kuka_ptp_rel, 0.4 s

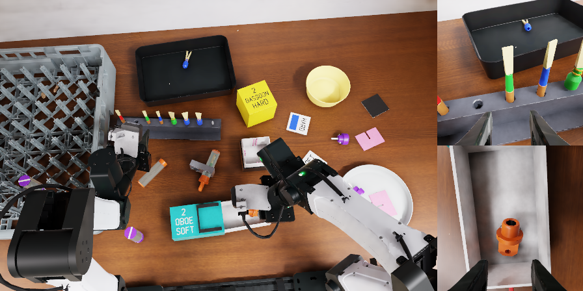R joints 29 78 43 -45 -16 -60, 186 -92 66, 0 32 -95, 100 2 0, 33. L joints -2 103 21 61 13 6, 395 188 74, 90 -28 -35, -30 -95 0, 28. Camera 21 11 915, 36 -2 -93, -8 -100 -1

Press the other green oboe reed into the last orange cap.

R: PTP_REL {A1 0.80, A2 1.45, A3 -1.59, A4 3.25, A5 -0.56, A6 0.91}
R: GRIP(33.9)
L: PTP_REL {A1 -0.72, A2 2.25, A3 2.35, A4 0.09, A5 -0.65, A6 -0.26}
